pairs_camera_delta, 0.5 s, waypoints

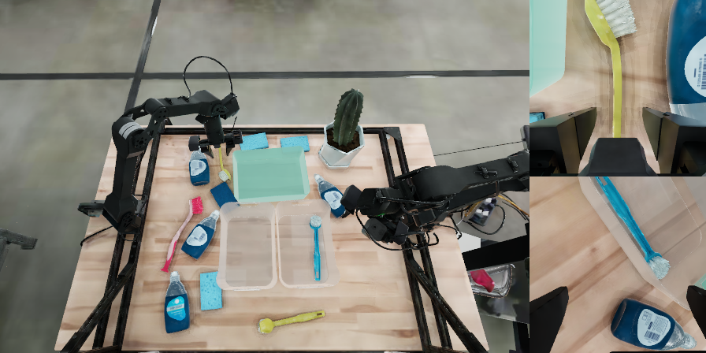R 253 130 773, -34 46 82, -80 -60 1, 79. L -163 -80 1049, 5 60 80, -99 16 -6, 47. Camera 928, -1 -42 -91

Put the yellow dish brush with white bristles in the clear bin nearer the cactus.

R: position x=+1 y=-1 z=-1 rotation rx=-0.2 ry=+0.0 rz=-0.3 grip=+1 | L: position x=+0 y=+0 z=+0 rotation rx=+0.1 ry=+0.3 rz=+0.4 grip=-47
